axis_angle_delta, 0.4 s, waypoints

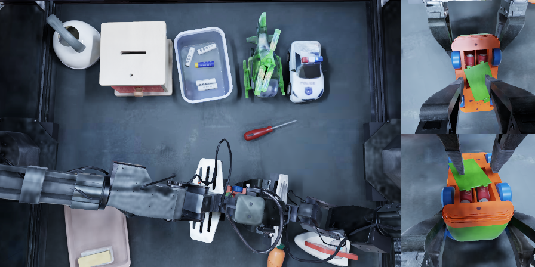R -92 -71 45, 13 82 -55, 99 -16 0, 60. L -81 -34 95, -7 -38 -92, -99 12 2, 29. Camera -11 -10 749, 11 4 -99, 1 -100 -4

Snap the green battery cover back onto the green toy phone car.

right gripper: 1.9
left position: -1.3 1.8 -0.4; rotation: 0.28 0.09 0.96 15.3; gripper: 4.3
